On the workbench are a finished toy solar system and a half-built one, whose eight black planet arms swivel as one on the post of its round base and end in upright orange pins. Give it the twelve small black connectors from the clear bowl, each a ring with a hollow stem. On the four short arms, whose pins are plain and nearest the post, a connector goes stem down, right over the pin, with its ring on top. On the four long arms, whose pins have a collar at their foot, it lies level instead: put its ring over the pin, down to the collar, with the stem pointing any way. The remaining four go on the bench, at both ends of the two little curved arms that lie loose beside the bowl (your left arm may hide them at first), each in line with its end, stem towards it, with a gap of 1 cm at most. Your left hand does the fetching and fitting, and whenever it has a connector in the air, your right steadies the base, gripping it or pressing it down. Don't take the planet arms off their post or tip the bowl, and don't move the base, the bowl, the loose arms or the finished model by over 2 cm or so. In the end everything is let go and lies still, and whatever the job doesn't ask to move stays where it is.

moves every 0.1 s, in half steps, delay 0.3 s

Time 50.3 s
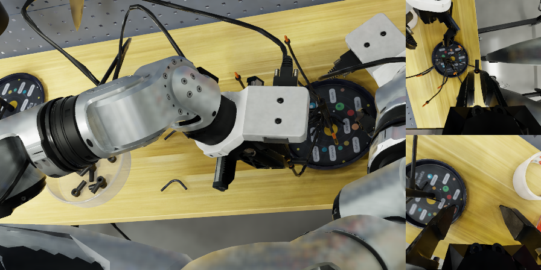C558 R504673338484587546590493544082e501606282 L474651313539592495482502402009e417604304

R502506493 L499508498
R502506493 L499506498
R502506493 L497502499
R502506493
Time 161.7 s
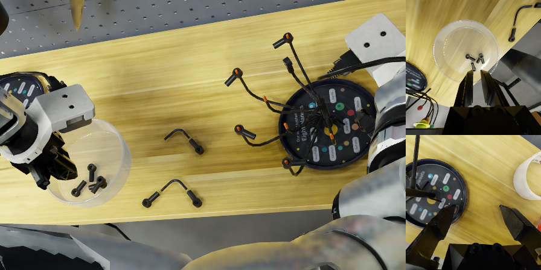C558 R504673338484587546590493544081e501606282 L400662326502600497555496416013e384589299

R502504495 L489504498
R504504494 L489502498
R502504495 L489502498
R502504495 L491500499
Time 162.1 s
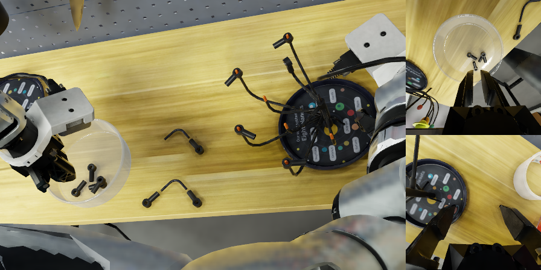C558 R504673338484587546590493544081e501606282 L399663325501600498555498416013e384590298

R504504494 L493500503
R502504495 L496500501
R502504495 L496500501
R502504495
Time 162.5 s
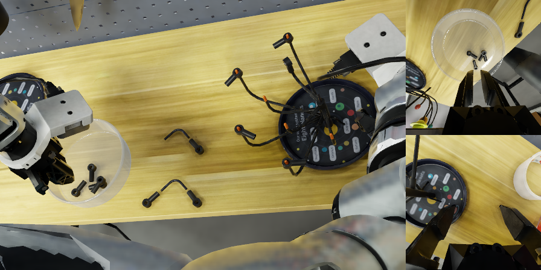C558 R504673338484587546590493544081e501606282 L398664325501600498556498417013e384590298

R504504494
R502504495 L500498500499498503500
R502504495 L499498498498496505500
R502504495 L499496496493488511500
R502504495 L498494494490482514500
R502504495 L495492491489476517505
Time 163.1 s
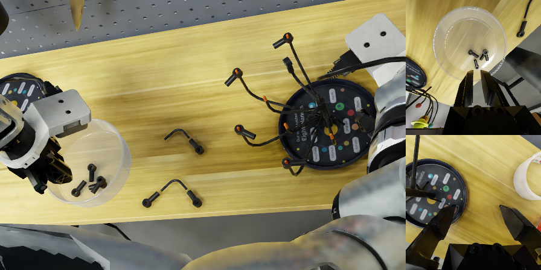C558 R504673338484587546590493544081e501606282 L397664325498600498557499418013e385590298

R504504494 L489492487488472519505
R502504495 L493496488490472512500
R502504495 L496498489490476508500
R504504494 L497504493494484502500
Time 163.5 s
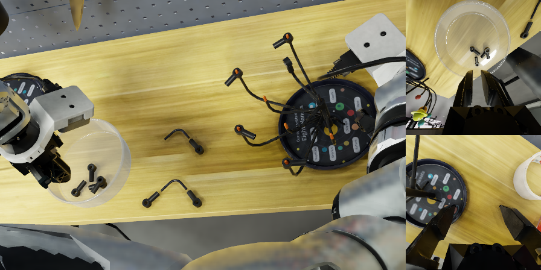C558 R504673338484587546590493544081e501606282 L397662324490599492566501425017e387591300

R502504495 L500508496496492500500
R504506494 L502508499
R504504494 L502508499
R502504495 L502504499
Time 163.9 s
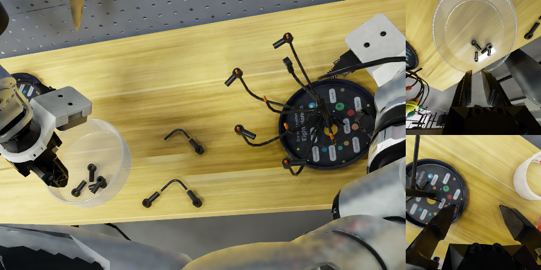C558 R504673338484587546590493544081e501606282 L396663323487598487574501433017e389592301

R502504495
R504504494
R502504495
R502504495
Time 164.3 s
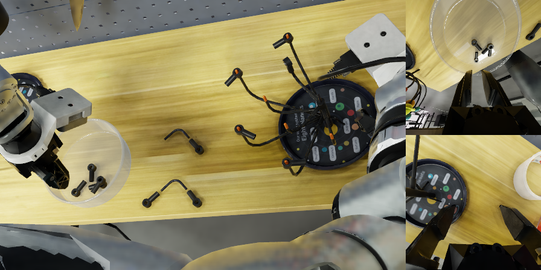C558 R504673338484587546590493544081e501606282 L396663323488598486575500434017e390593302

R504504494
R504504494
R502504495
R502504495
R502504495
R502504495 L503506501499500498505
R504504494 L503512501499500498505
R502504495 L501524502
R502504495 L496534501
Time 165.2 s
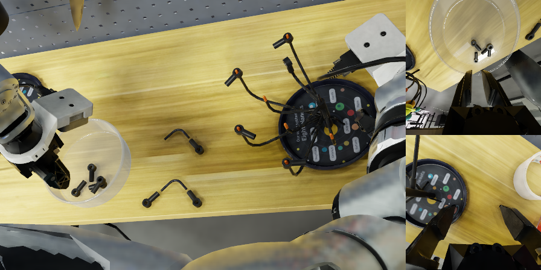C558 R504673338484587546590493544081e501606282 L396664323488598486574499433019e390593302

R502504495 L494530502
R502504495 L491522499
R504504494 L490510497
R504504494 L494506496
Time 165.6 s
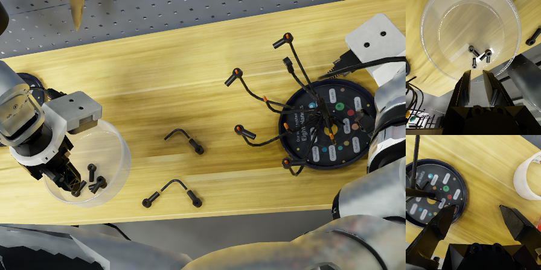C558 R504673338484587546590493544081e501606282 L398668324489599487574499432022e392595302

R502504495 L494504496
R502504495 L494504496
R504504494 L494510496
R502504495 L494514496
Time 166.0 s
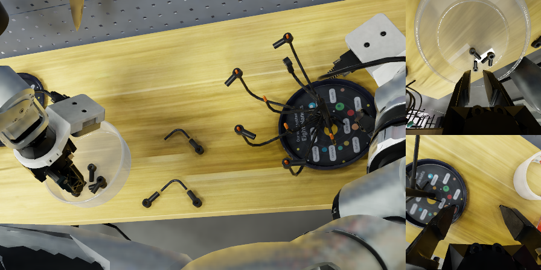C558 R504673338484587546590493544081e501606282 L397670324489598487574499433022e394596302

R502504495 L495516498
R504504494 L495516498
R502504495 L495512498
R502504495 L495508498
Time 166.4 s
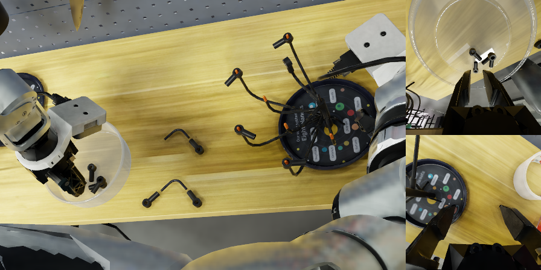C558 R504673338484587546590493544081e501606282 L397671324489598486574499433022e394597302

R504504494 L497506497
R502504495 L497504497
R502504495 L495502498
R504504494 L495502498
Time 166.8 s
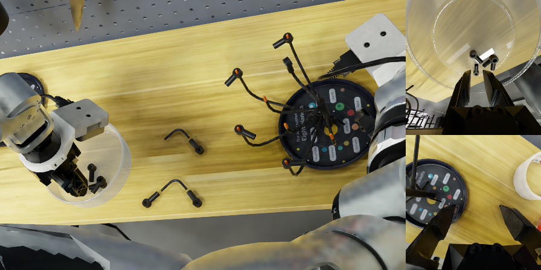C558 R504673338484587546590493544081e501606282 L397673324489598486574499433022e396598302

R504504494 L495502498498500501484
R502504495 L497500497498500501484
R502504495 L499500498498502501493
R504504494
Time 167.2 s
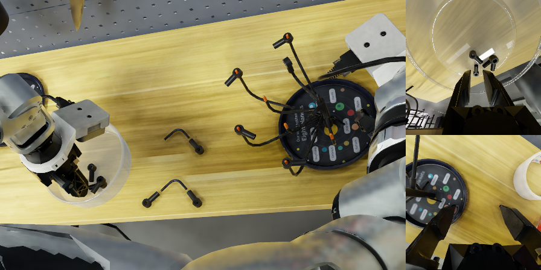C558 R504673338484587546590493544081e501606282 L397673323489598486574499433013e396598302

R504504494
R502504495
R502504495 L501496502
R502504495 L501492502
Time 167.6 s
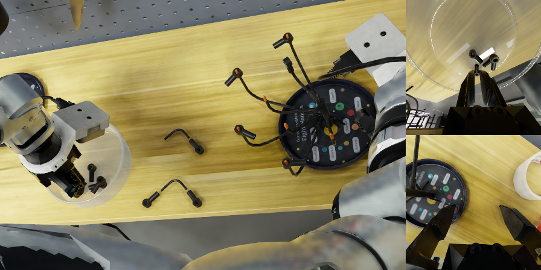C558 R504673338484587546590493544081e501606282 L397673323488598486574499432009e396598302

R502504495 L500478500
R504504494 L500466500
R502504495 L504456500
R502504495 L508454499
R504504494 L508462499
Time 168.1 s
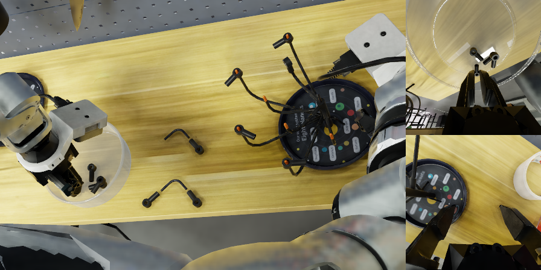C558 R504673338484587546590493544081e501606282 L396670323487598486573499432009e394596302

R502504495 L506470500
R502504495 L507484502
R504504494 L505490502
R502504495 L503496503
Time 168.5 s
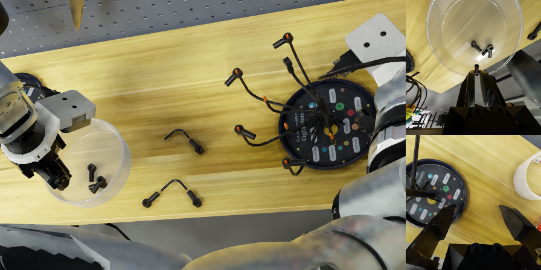C558 R504673338484587546590493544081e501606282 L396664323488598485573499432009e391593302

R502506495 L503496503
R504504494 L501496504
R504504494 L501496504
R502504495
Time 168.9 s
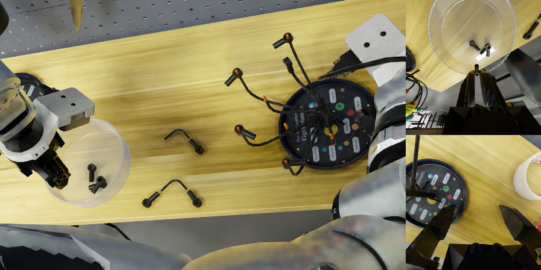C558 R504673338484587546590493544081e501606282 L396663323488598485573499432009e390592302

R502504495
R502504495
R502506493
R502504495 L510496505503500501500
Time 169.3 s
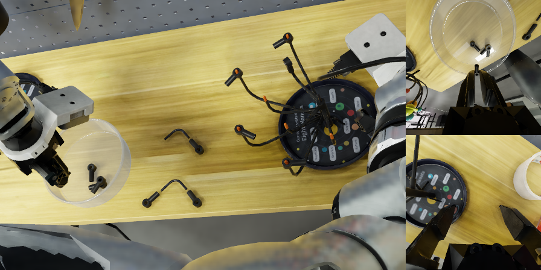C558 R504673338484587546590493544081e501606282 L397663323488598485573498432009e390592302

R502504495 L518492508
R504504494 L542482516503506503500
R502504495 L560474524507510506500
R502504495 L546482515504508505500
R504504494 L546488515505508507500
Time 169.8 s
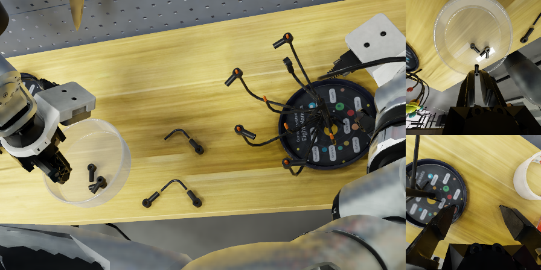C558 R504673338484587546590493544081e501606282 L398662325487598487573500432009e391592303

R502504495 L556492524508510510500
R502504495 L563492525507512508500
R504504494 L542506525509510514500
R504504494 L534520521511512513500
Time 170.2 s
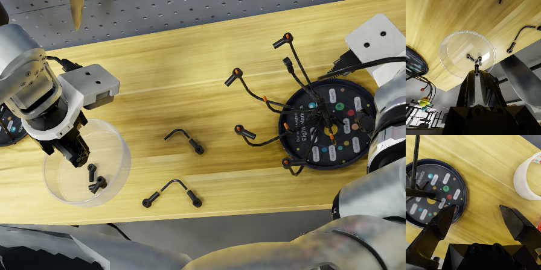C558 R504673338484587546590493544081e501606282 L411658329484598492568505427009e398594306

R502504495 L532526518511512511500e548506509
R502504495 L522518517509510507500e533498509
R502504495 L514520510506506504500
R502504495 L511526502504506505500
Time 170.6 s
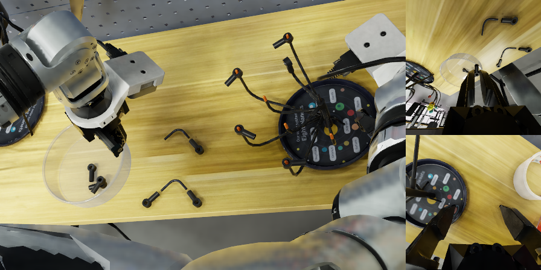C558 R504673338484587546590493544081e501606282 L419660333477597499562514423009e408596309

R502504495 L510524503504506505500
R502504495 L506520504504506505500
R504504494 L502518506504506505500
R502504495 L504518505503506503500
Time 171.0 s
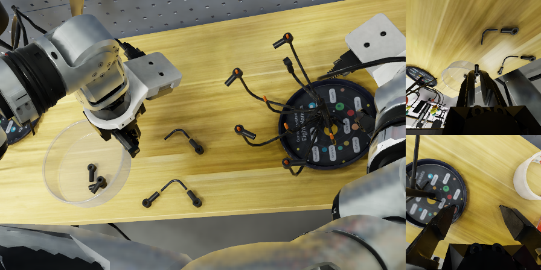C558 R504673338484587546590493544081e501606282 L421664334476597502560517421009e412596309

R502504495 L503518503
R504504494 L501516502
R502504495 L500512500
R502504495 L500506500
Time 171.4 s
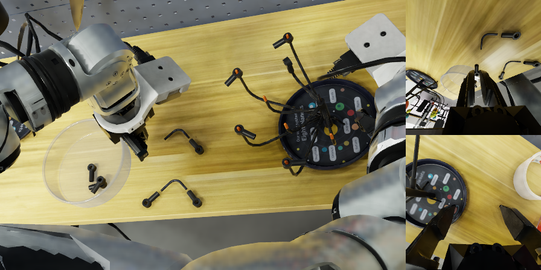C558 R504673338484587546590493544081e501606282 L422666334475597504558519421009e414597309

R504504494 L502504499
R504504494
R502504495
R502504495
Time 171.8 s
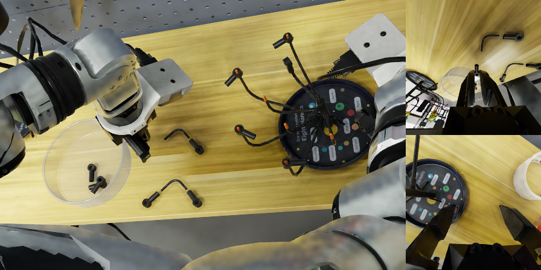C558 R504673338484587546590493544081e501606282 L422668335475597505558519421009e415598309

R504504494
R502504495
R502504495
R504504494
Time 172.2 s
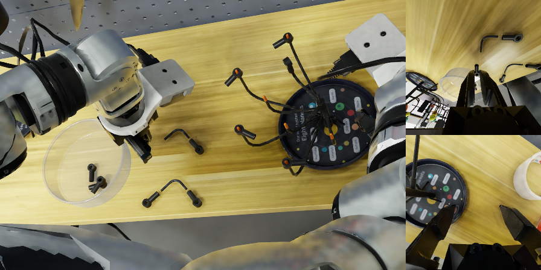C558 R504673338484587546590493544081e501606282 L422668335474597505557519420009e416598309

R502506493 L502504499
R502504493 L504508499
R502504495 L506512498
R502504495 L504516500
R504506494 L502514499
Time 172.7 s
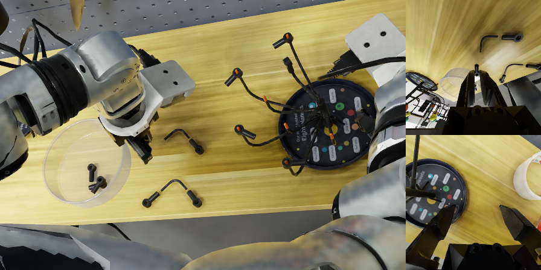C558 R504673338484587546590493544081e501606282 L422668334474596505557520420009e417598308

R502504495 L499514503
R502504495 L501514502
R504504494 L498512501
R502504495 L495506504
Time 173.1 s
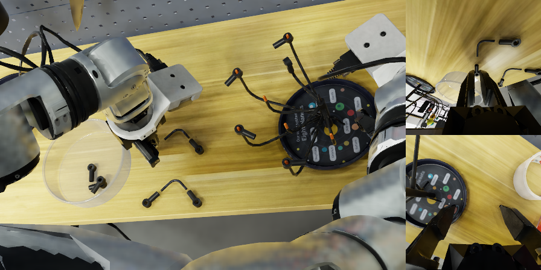C558 R504673338484587546589493544081e501606282 L424671334474596505557519420009e419599308

R502504495 L497504503
R504504494 L498504501
R502504495
R502504495
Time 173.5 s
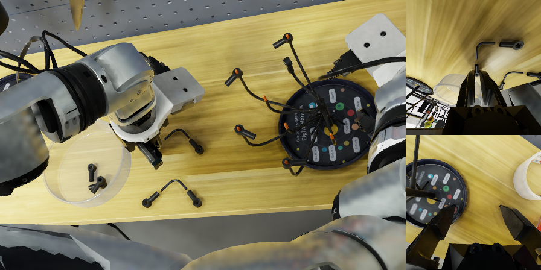C558 R504673338484587546589493544081e501606282 L424673334474597505557519420009e421600307

R504506494
R502504495
R502504495
R504504494
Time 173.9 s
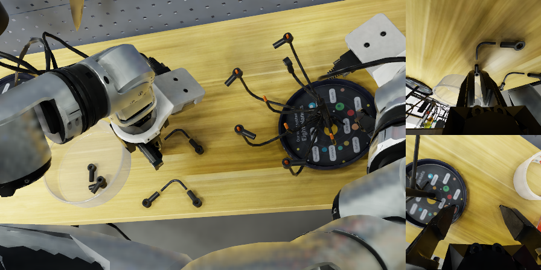C558 R504673338484587546589493544081e501606282 L424673334474596505557519420009e421600307

R502504495
R502506493 L500500500500500500508
R504504494 L501500502500500500508
R502504495 L500500500500500500506
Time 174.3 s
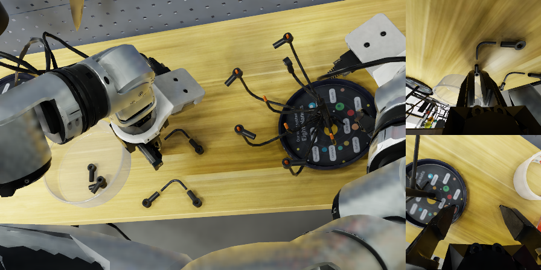C558 R504673338484587546590493544081e501606282 L423673334474596505557520420009e422600307

R502504495
R502504495
R502504495
R502504495 L500494500
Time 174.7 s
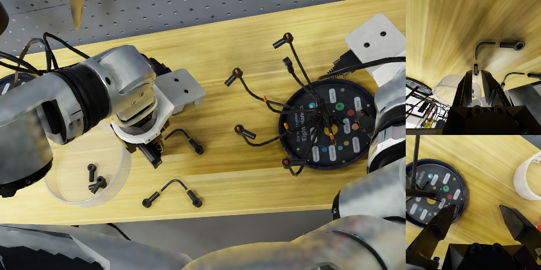C558 R504673338484587546590493544081e501606282 L424673334474596505557520420016e422600307

R504504494 L500490500
R502504495 L502482499
R502504495 L506474498
R502504495 L505464496503498490500
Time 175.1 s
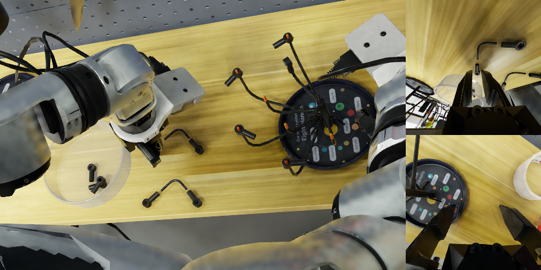C558 R504673338484587546590493544081e501606282 L423672335474596506557520420016e420599307

R504504494 L507458495504496483500
R502504495 L494456489503490475500
R502504495 L500458483502488467500
R504504494 L483466477496484474500
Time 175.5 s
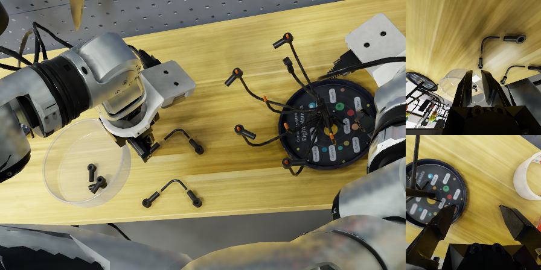C558 R504673338484587546590493544081e501606282 L421668335475596507558521421016e414598308

R504504494 L477472474490484480500
R502504495 L487482483491490486500
R502506493 L482494481483490496500e488478509
R504504494 L477500479479490501500e501476515
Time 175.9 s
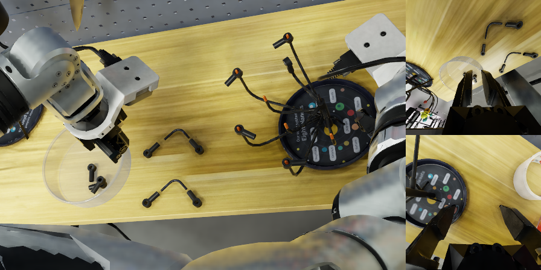C558 R504673338484587546590493544081e501606282 L416661331487599504568512427016e401596306

R502504495 L468504478479488506500
R502504493 L475506480482492505500
R504504494 L482506486487494505500
R502504495 L484508491489494504500
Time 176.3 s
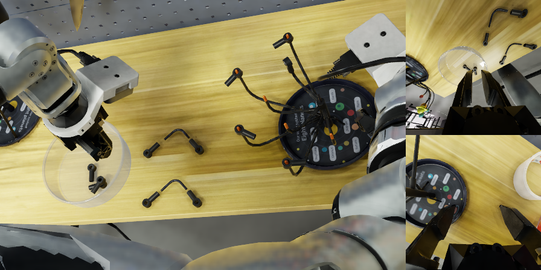C558 R504673338484587546590493544081e501606282 L411660329486599494571506430016e398593307

R502506495 L484508491489494504500
R504506494 L485508493489496504500
R504504494 L490506495493498503500
R502504495 L490508497494498502500
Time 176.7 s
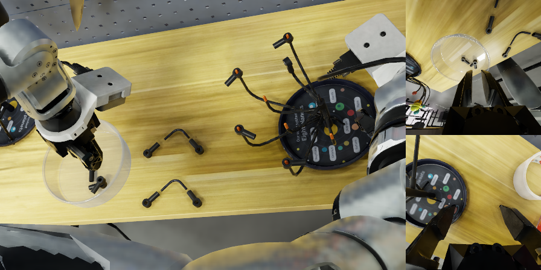C558 R504673338484587546590493544081e501606282 L408661327484598486573503432016e399592308

R502504495 L492510497494496500500
R504504494 L496510500
R502504495 L496508501
R502504495 L496504501e502492506
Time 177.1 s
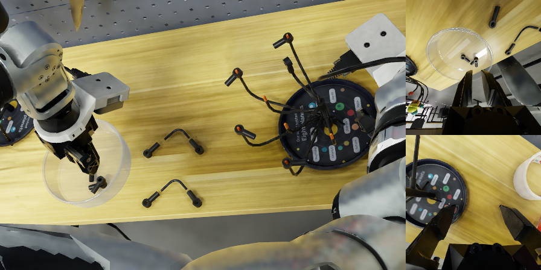C558 R504673338484587546589493544081e501606282 L407662325482596480574500433016e401592309

R504504494 Le502490506
R502504495
R502504495
R504504494
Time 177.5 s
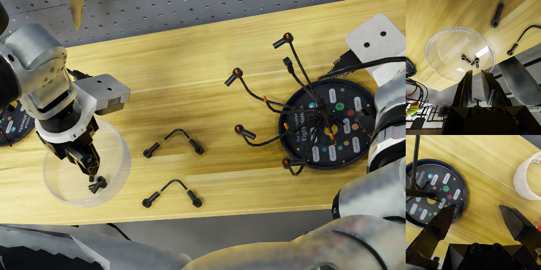C558 R504673338484587546590493544081e501606282 L407663326482596480574500433016e402592310

R502504495
R502504495
R504504494
R502504495
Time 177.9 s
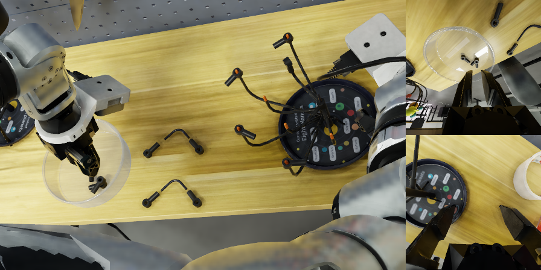C558 R504673338484587546590493544081e501606282 L406663326482596480574500433016e403591310

R502504495
R504504494
R502504495 L498506501500502500505
R502504495 L497512503500502500505
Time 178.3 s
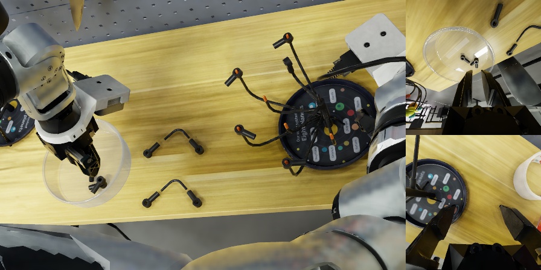C558 R504673338484587546590493544081e501606282 L406663325483596480575499433016e403592310

R502504495 L494522502
R502504495 L494532502501506502500
R504504494 L494528500
R502504495 L496518500
R502504495 L497508497
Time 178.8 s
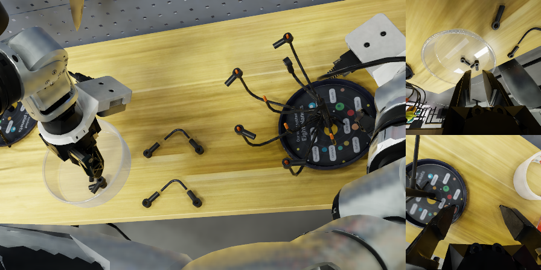C558 R504673338484587546590493544081e501606282 L406667326484597480574499433020e404593310

R504504494 L499504496
R502504495 L500502496
R504504494 L500502496
R502504495 L500506496
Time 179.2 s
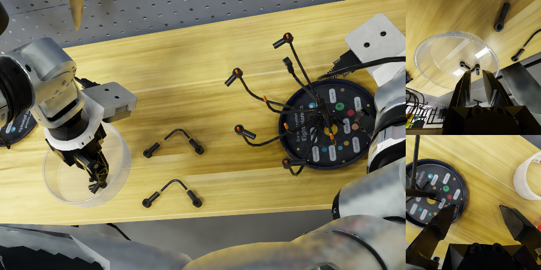C558 R504673338484587546590493544081e501606282 L406669326483597480574499432020e406594309

R502504495 L500508496
R504506494 L501512497
R502504495 L499514498
R503506492 L495510498
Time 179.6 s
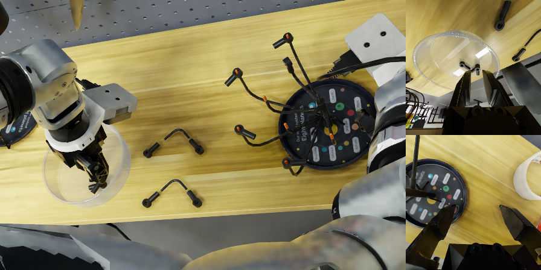C558 R504673338484587546590493544081e501606282 L406669326483597481573500432020e406595309

R502504495 L495508498
R502504495 L499504496
R502504493 L497504499
R502504495 L497502497
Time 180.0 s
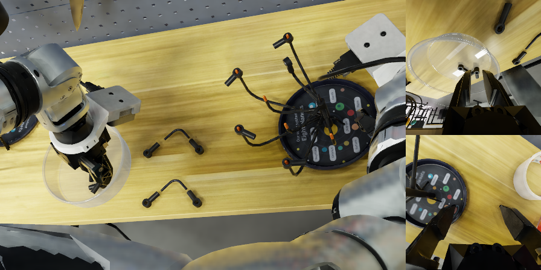C558 R504673338484587546590493544081e501606282 L407671325483597481574499432020e407596309

R504504494 L497502497
R504506494 L497502497498502501486
R502506495 L497502497498500501486
R502504495 L497502499498502501493
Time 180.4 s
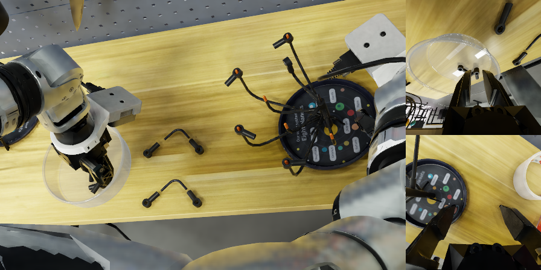C558 R504673338484587546590493544081e501606282 L407671326483597481574499432020e408596309

R503504492
R502504495
R502504495
R504506494 L499498498500500500504
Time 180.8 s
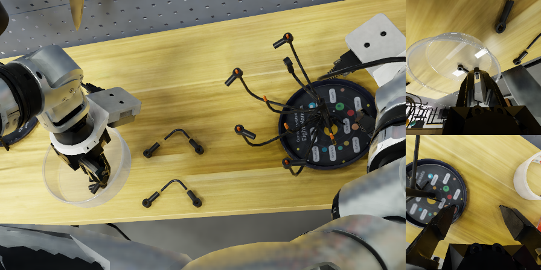C558 R504673338484587546590493544081e501606282 L407671325483596480573499432009e408596309

R502504495 L499494498
R502504495 L501482497
R502504495 L506472498
R502504495 L508464499
